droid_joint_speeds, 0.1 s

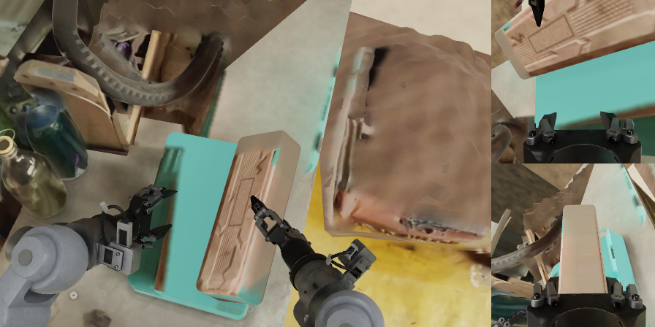R joints -58 52 3 117 102 -17 30, 501 -56 141, 70 52 -48, -5 -64 -77, 64. L joints 62 -64 -17 -122 56 17 65, 473 117 113, 61 -32 -72, -76 3 -65, 68. Camera 146 -95 1024, 44 9 -89, 20 -98 0

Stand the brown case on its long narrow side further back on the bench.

[0.50, 0.19, -0.31, 0.21, -0.11, -0.18, 1.10, 0.75, 0.00, 0.00, 0.00, 0.00, 0.00, 0.00, 0.00, 0.25]
